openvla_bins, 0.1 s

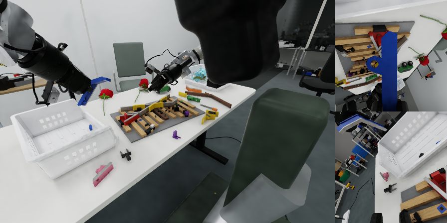R -77 -114 763, -63 57 -53, -44 29 85, 20. L -284 -89 550, 24 30 92, -73 -58 37, 15. Camera 447, 0 -88 -48

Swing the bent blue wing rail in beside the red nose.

128 128 128 127 129 128 55 129 127 128 127 128 124 0
